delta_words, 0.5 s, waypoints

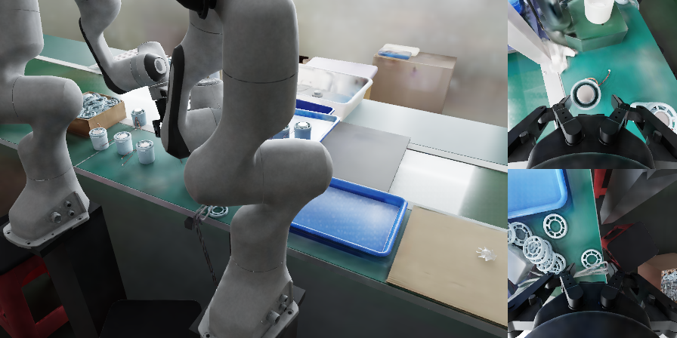R -108 694 891, 0 100 1, -63 1 -78, 69. L -257 715 1210, 26 91 -32, -74 -3 -67, 80. Camera 744, 0 57 82, 100 1 0

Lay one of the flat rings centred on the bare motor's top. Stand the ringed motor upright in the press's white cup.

R right 2 down 41 tipaway 0 open 1 L right 13 down 6 away 1 tipnear 28 cw 1 tipright 27 close 1
